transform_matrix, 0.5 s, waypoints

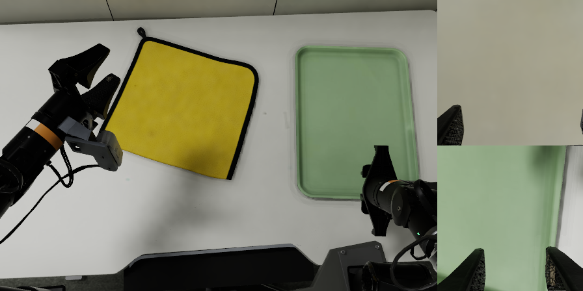R 184 -322 86, 35 -2 -94, -93 7 -35, 39. L 347 136 326, 79 -61 -12, -14 0 -99, 72. Camera 11 -16 962, 30 -2 -95, -6 -100 0
right matrix: -0.077 -0.933 0.351 0.184 -0.997 0.074 -0.022 -0.322 -0.005 -0.352 -0.936 0.086; gripper: 0.039
left matrix: -0.600 -0.143 0.787 0.347 -0.796 0.005 -0.606 0.136 0.083 -0.990 -0.117 0.326; gripper: 0.072

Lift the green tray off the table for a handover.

right matrix: -0.090 -0.938 0.334 0.174 -0.996 0.084 -0.033 -0.323 0.003 -0.336 -0.942 0.065; gripper: 0.040
